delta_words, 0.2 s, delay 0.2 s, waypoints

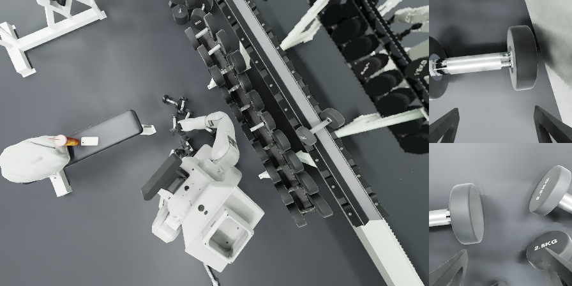R -315 1494 271, -23 97 -12, -49 0 87, 71. L -256 1507 71, 28 95 14, 49 -2 -87, 71. Base. Camera 1708, 4 99 10, 100 -4 0

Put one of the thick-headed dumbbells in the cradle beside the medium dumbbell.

R right 0 ccw 1 tipright 1 open 1 L tipnear 1 open 2 B480501501
